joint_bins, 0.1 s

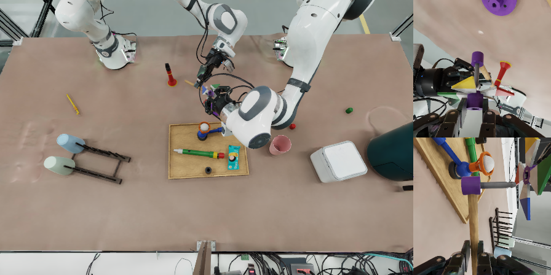R joints 68 38 17 -94 -58 81 51, 285 -32 160, 69 -58 -44, 39 -21 90, 11. L joints -30 39 -5 -82 -48 84 -79, 375 28 233, -78 -41 -47, 61 -67 -42, 22. Camera 829 28 933, -34 -2 -94, 0 100 -2

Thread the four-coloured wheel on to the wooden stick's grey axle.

128 128 128 128 128 128 128 1 128 128 128 128 128 128 128 0
